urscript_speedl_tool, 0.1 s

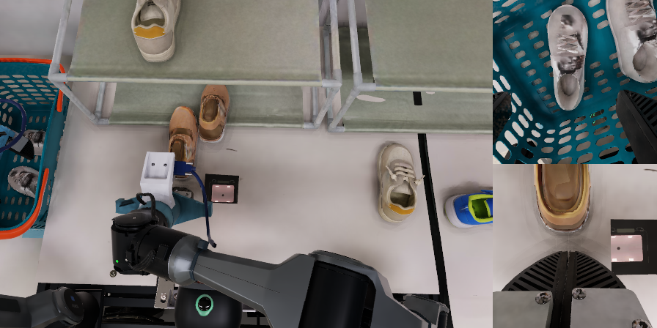R -131 670 139, 2 89 46, 100 0 -3, 0. L -497 707 183, -7 100 4, 46 0 89, 95. Camera 846, 0 96 29, 100 0 0

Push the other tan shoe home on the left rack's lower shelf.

speedl(in_tool([0.014, 0.002, 0.006, 0.00, 0.00, 0.00]), a=5) # right
rq_move(255) # right
speedl(in_tool([0.000, 0.000, 0.000, 0.00, 0.00, 0.00]), a=5) # left
rq_move(0) # left
